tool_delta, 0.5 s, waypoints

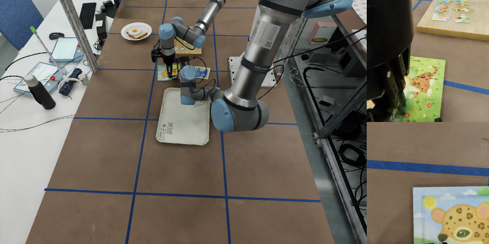R -94 967 1062, 0 100 0, -4 0 100, 13. L -29 965 1041, -16 72 68, 98 1 22, 0. Camera 984, -1 81 59, 100 1 0

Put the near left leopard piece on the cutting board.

R500500487500500500487 L498500500500499500500
